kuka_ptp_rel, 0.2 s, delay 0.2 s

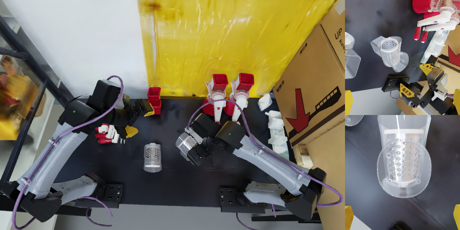R joints 52 73 68 -71 2 5, 157 -116 193, 17 17 -97, 73 -69 1, 92. L joints -28 69 80 -66 28 -68, 211 108 307, 23 -65 -72, 42 -60 68, 92. Camera -104 3 969, 46 0 -89, 3 -100 2

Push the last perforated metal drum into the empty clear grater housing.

R: PTP_REL {A1 -0.11, A2 -0.02, A3 0.23, A4 -0.16, A5 -0.12, A6 -0.08}
R: GRIP(93.0)
L: GRIP(93.0)
